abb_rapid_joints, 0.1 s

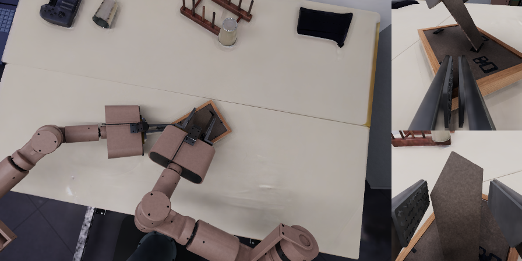R joints -42 98 15 -77 -17 93 88, 585 -116 92, 86 -21 -47, -28 -96 -7, 56. L joints -111 -93 125 -70 -73 40 69, 545 -22 44, 31 -91 -29, -95 -32 0, 4. Camera 410 -137 895, 17 4 -99, 20 -98 -1
T_ROB_R: MoveAbsJ [-41.6,98.1,15.3,-76.6,-17.2,93.1,88.1], vmax, fine, tool0;
T_ROB_R: g_MoveTo 55.6;
T_ROB_L: MoveAbsJ [-111.3,-93.3,125.4,-70.3,-73.2,40.2,69.4], vmax, fine, tool0;
T_ROB_L: g_MoveTo 3.8;

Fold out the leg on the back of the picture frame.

T_ROB_R: MoveAbsJ [-41.7,97.7,15.5,-76.6,-16.9,92.4,88.2], vmax, fine, tool0;
T_ROB_R: g_MoveTo 55.1;
T_ROB_L: g_MoveTo 2.9;
